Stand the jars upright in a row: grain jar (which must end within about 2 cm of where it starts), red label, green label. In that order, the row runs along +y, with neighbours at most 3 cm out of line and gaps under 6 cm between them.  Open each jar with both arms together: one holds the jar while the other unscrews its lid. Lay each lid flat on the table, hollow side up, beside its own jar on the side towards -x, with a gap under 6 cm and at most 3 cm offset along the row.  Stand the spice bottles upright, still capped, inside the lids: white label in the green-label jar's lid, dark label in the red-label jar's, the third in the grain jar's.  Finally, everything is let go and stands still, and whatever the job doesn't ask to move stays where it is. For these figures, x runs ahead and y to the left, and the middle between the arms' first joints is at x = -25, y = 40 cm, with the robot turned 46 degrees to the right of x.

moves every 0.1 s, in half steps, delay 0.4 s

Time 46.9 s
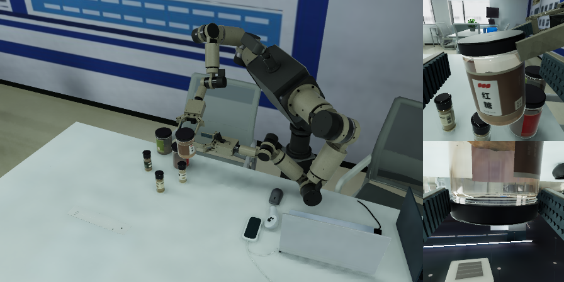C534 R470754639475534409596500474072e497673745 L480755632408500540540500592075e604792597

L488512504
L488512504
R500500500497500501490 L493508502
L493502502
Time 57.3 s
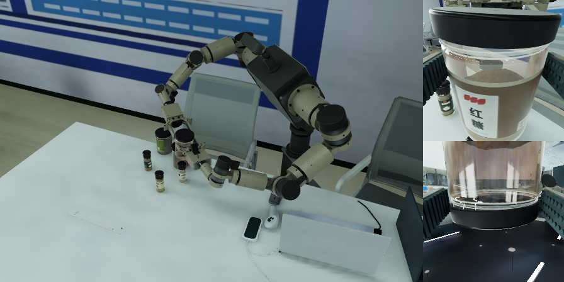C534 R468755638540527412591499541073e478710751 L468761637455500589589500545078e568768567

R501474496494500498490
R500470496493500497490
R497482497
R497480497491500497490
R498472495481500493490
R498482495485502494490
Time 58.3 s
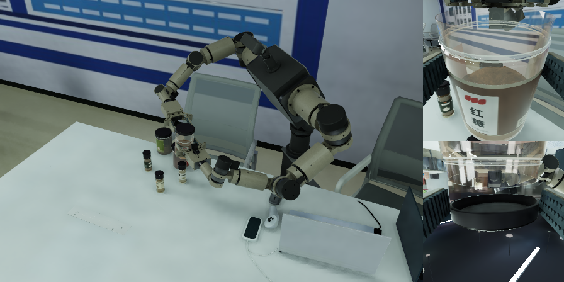C534 R469746637542515410591501542073e478712751 L468760637455500589589500545078e568768567

hold
hold
hold
L502502488500498500490
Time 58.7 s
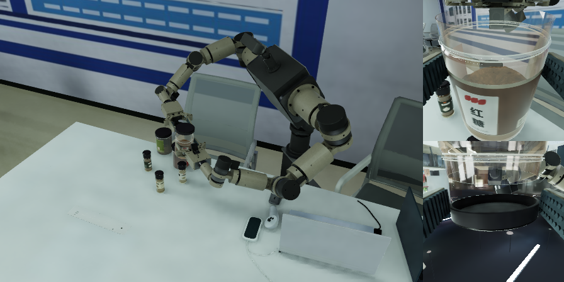C534 R469746636541513410591501542073e478712751 L468760637455500589589500545078e568768567

L503504475500496500490
L504506472498496499490
L503504474499496497490
L502502484
L502506484500494500490
L505510476498490499490
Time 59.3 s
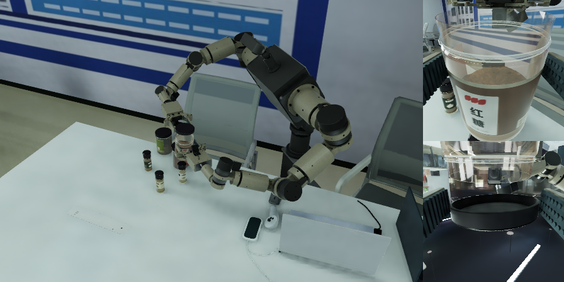C534 R469746636541514410591501542073e478712751 L469761633454500589589500546078e569769566

L507514475497488497490
L505512474499488497490
L504508484500494500490
L504510484498492499490
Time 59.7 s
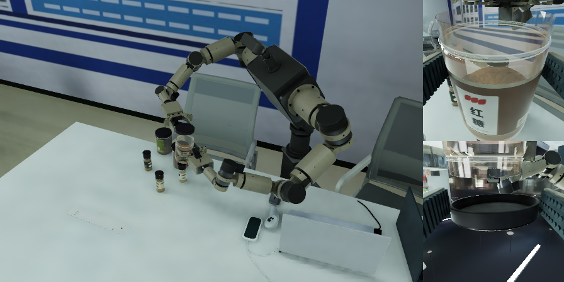C534 R469746636541514410591501542073e478712751 L469762629450501586586499550078e572770563

L504512478497486497490
L507516477497486497490
L507516477497486497490
L506510485499490497490
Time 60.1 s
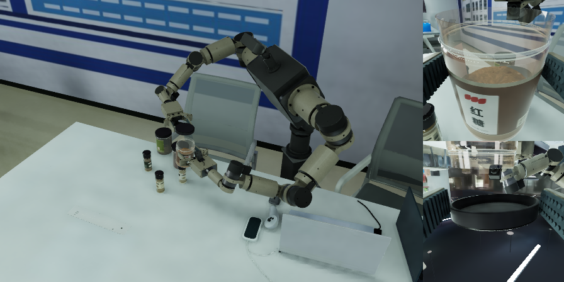C534 R469746636541514410591501542073e478712751 L470764623442503582582499558078e579774561

L506512485499490497490
L504516478497486497490
L506518479497484497490
L506518479497484497490
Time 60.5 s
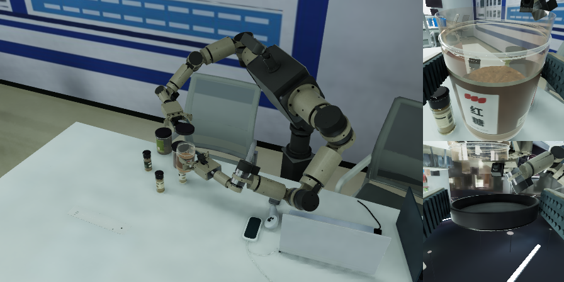C534 R469746636541514410591501542073e478712751 L471766619435505576576498565077e585777560

L504512489498492499490
L504510489498492499490
L505516481497486497490
L506518479497484497490
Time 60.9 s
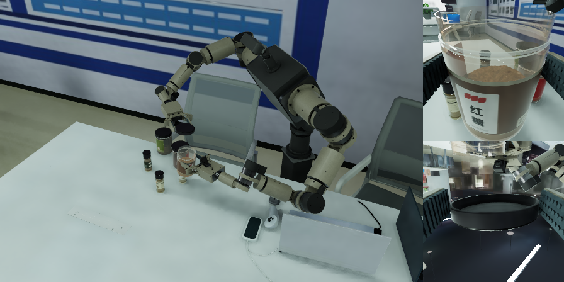C534 R469746636541514410591501542073e478712751 L471769615427508568568498573077e591780559

L505520481497484497490
L504514489499490497490
L502514488499492497490
L502516484499488497490
